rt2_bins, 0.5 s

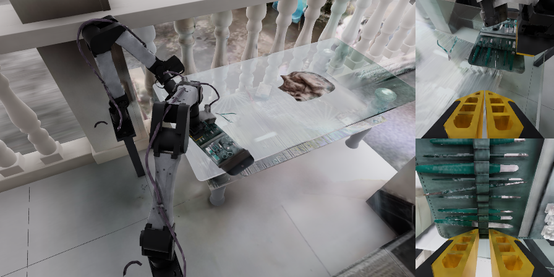R 259 86 17, 5 0 -100, 26 -97 1, 12. L 285 231 46, 36 -74 -57, -90 -45 1, 0. Camera 39 -555 791, 26 59 -76, 92 -40 0

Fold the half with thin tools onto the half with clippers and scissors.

0 127 127 131 151 135 127 255 128 128 128 128 128 128 255
